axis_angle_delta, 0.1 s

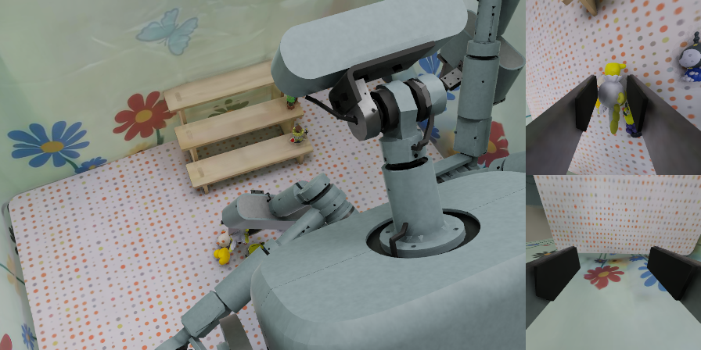R 400 -407 250, -3 -2 -100, 100 5 -4, 88. L 391 64 69, 33 32 -89, -19 -90 -39, 36. Camera -35 187 1004, 48 -20 -85, -37 -93 0

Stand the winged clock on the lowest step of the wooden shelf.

right rotation: 0.86 0.01 0.51 0.1
left position: 0.5 -0.1 0.5; rotation: 0.33 -0.11 -0.94 9.2; gripper: 2.5
